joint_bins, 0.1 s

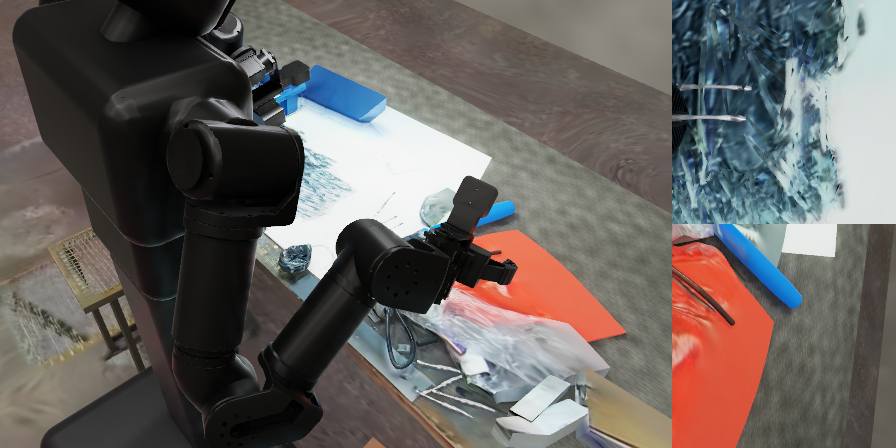R joints 24 -15 -31 -152 -7 72 39, 368 -347 176, 78 20 -59, 24 -97 -1, 94. L joints -73 65 -97 -118 138 27 65, 354 226 50, 14 1 -99, 0 -100 -1, 4. Camera -264 -718 924, 46 54 -70, 76 -65 0

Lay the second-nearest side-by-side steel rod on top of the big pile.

128 128 128 128 128 128 128 255 129 128 127 129 126 128 127 0
